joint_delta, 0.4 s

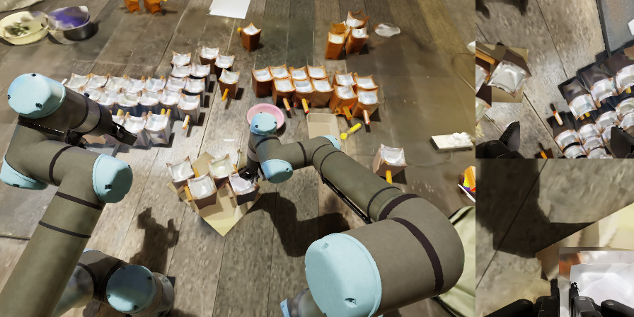R joints 108 -85 116 -121 -87 -5, 400 -20 114, -3 5 -100, -40 91 6, 11. L joints 74 -127 112 -105 -84 18, 372 368 415, 49 -2 -87, 45 86 23, 87. Camera -101 21 1009, 55 2 -83, 5 -100 1

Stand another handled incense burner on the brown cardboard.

R501503503492500500513 L500500500500500500501
